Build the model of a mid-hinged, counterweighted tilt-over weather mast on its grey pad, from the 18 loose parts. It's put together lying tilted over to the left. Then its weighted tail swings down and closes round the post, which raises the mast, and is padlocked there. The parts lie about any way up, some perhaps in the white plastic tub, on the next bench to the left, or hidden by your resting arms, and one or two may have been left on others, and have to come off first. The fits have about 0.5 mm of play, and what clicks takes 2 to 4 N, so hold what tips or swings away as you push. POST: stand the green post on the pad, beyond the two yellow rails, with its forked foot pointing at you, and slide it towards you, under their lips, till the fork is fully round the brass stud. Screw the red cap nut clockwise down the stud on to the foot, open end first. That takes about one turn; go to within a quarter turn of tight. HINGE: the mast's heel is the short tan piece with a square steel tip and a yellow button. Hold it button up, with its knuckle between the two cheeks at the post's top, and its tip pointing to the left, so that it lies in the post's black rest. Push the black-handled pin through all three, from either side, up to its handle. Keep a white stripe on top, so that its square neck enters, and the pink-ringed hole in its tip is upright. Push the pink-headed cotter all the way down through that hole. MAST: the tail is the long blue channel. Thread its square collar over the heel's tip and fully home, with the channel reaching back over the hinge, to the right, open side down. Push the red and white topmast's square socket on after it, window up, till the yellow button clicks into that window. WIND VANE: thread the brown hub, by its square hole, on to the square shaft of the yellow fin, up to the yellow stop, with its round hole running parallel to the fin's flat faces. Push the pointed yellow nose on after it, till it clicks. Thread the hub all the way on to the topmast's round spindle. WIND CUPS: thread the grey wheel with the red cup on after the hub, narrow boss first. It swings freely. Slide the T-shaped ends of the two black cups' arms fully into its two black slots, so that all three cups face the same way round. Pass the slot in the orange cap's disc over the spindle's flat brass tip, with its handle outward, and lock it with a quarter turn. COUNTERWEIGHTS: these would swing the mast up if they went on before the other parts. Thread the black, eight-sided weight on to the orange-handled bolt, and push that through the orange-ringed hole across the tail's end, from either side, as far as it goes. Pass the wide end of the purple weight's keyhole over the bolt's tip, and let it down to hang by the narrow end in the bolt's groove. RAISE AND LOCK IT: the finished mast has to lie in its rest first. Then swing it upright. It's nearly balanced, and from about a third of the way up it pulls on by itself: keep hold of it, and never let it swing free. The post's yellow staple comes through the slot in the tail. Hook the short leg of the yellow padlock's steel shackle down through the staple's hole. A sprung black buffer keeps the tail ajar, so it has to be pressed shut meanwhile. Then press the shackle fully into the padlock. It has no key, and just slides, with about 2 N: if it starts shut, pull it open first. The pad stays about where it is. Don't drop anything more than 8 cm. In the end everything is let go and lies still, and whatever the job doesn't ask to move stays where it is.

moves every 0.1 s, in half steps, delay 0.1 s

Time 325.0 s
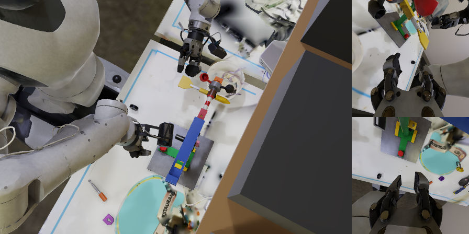C573 R476753300527596495488498401032e424639258 L508759368473533410435425492048e484691472

R463526472502516504500e492496497 L478504496498506487500
R463526472502516504500e496490504 L477506498496506488500e488508506
R460530460500518504500 L474510497498508483500e488508506
R451536456503522505500 L465512493497510481500
R466524472504516503500 L477506494496506488500
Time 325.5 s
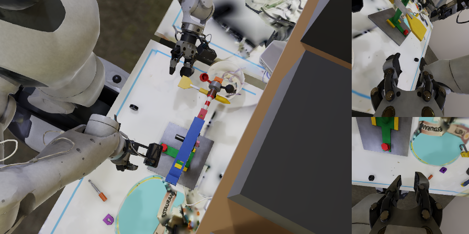C573 R466761291523597492471499404032e420641254 L501762367472536411423436498048e482692473

R464526473504516503500e490502494 L476508497496506488500
R458532465504520503500e489504492 L472512494495510482500
R448538455501522506500 L465514493495512482500
R466524472502516504500 L477508494497506490500
R466526472504516503500 L475508495497506490500
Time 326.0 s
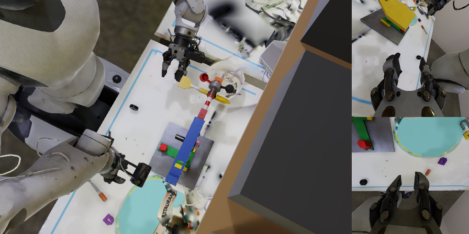C573 R456769282519598490456500410032e416644250 L495766366471538412415448506048e481693474

R460532464504520503500 L470514493495510482500
R451538456503524505500e475520481 L462518492497512481500
R468526472504518503500e484512490 L472512494497506490500
R467526470501516502500 L472512494496506488500
R460532462504520503500 L463522494497510481500
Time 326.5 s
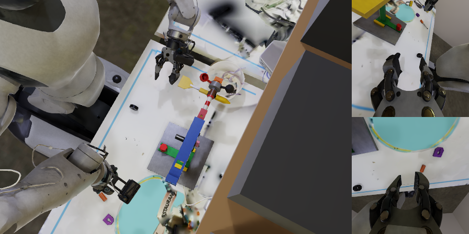C573 R448776274516598490443501418032e410648246 L489769365470540414409461513048e479694474

R451538456504524504500 L454524489495512482500
R469526469501516502500 L468514494498508492500
R471524474501514502500 L461522493498510487500
R467528470504518503500 L450536490497514477500
R469524473502516504500 L448528490497510486500
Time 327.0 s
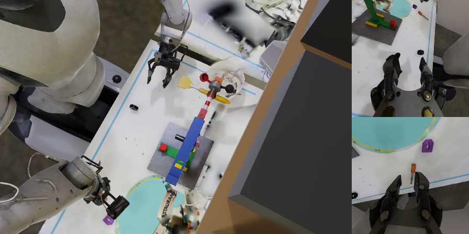C573 R439783266512599490431501428032e405651243 L480776364469544416405478523048e478697473

R485510488501508502500 L454526489498508487500
R496502497 L457530490498510483500
L453526490498510487500
L462522492497508490500
L478512496500506496500
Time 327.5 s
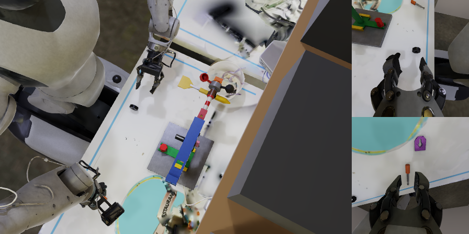C573 R436785263510599490427501432032e403653242 L470783361469547417405492531048e476702472

L483510497501504497500
L485512496499504494500
L482512496499504494500
L483510497
L486510498499502498500
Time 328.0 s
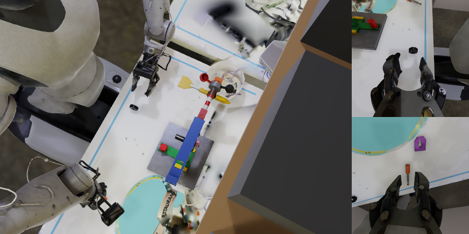C573 R436785263510599490427501432032e403653242 L466786360469549418406497534048e475704471

L486510498501502497500
L487510500501502497500
L486508498498504496500
L490504498
L496502500
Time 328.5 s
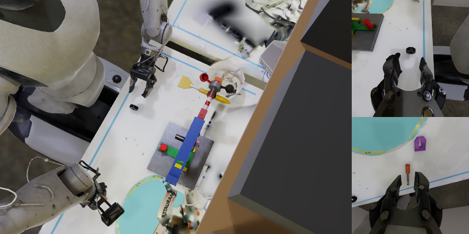C573 R436785263510599490427501432032e403653242 L464788360469549419407501536048e475706471

hold
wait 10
R504522498
R505542497
R500534500
R501528502498498501500
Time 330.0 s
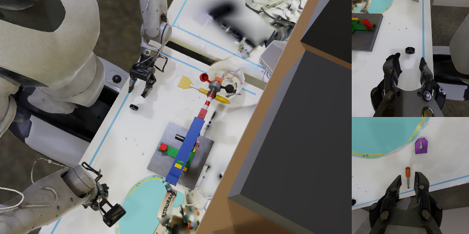C573 R437789262511599490426501432032e405657241 L463788360468549419407500536048e475706470

R504530500
R501528502
R500522500
R502518499
R502516499
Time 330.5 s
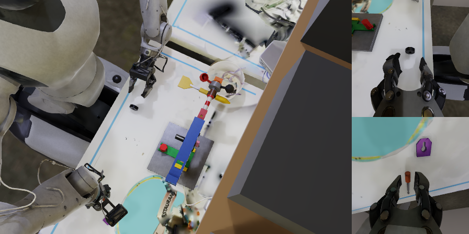C573 R437796262510599489427501432032e408662241 L463788360468549419407500536048e475706470

R503516501
R503510501
R501510502
R502512499
R502512499
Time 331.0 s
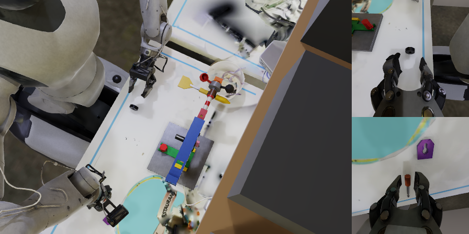C573 R437799262510599489427500432032e410665241 L463788360468549419407500536048e475706470

R501506502499500498467
R502502504499500498467
R500500504500500500481
R498500505501500502485
R497502504501498502485
